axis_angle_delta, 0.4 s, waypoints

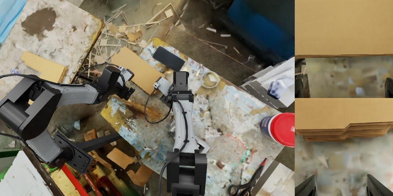R 445 43 26, 1 36 -93, 99 -16 -5, 55. L 382 252 35, 38 -6 -92, -14 -99 1, 91. Camera 361 -26 807, 2 19 -98, 51 -85 -15

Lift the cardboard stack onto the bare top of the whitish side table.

right position: 0.6 0.5 2.1; rotation: 0.36 -0.90 0.23 2.6; gripper: 5.6
left position: 0.3 0.0 1.0; rotation: 0.31 -0.95 -0.06 0.7; gripper: 9.2
